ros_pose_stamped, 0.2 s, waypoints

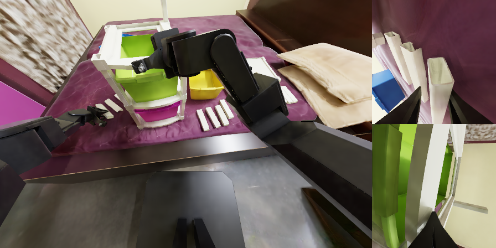R 582 108 408, 76 52 -38, 32 21 92, 0. L 622 554 31, 69 -24 -69, -55 46 -70, 36. Base. Camera 220 26 590, 50 0 -87, 0 -100 0
right_pose: {position: {x: 0.5817, y: 0.1082, z: 0.4084}, orientation: {x: 0.392, y: 0.733, z: 0.493, w: 0.257}}
right_gripper: {position: 0.0000}
left_pose: {position: {x: 0.6225, y: 0.5545, z: 0.0309}, orientation: {x: -0.433, y: 0.810, z: -0.290, w: 0.268}}
left_gripper: {position: 0.0357}
base: {forward: 0.0000, left: 0.0000, turn_left: 0.000}

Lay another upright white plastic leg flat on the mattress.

right_pose: {position: {x: 0.5818, y: 0.1063, z: 0.3859}, orientation: {x: 0.398, y: 0.746, z: 0.472, w: 0.248}}
left_pose: {position: {x: 0.6231, y: 0.5558, z: 0.0317}, orientation: {x: -0.434, y: 0.810, z: -0.290, w: 0.269}}
left_gripper: {position: 0.0356}
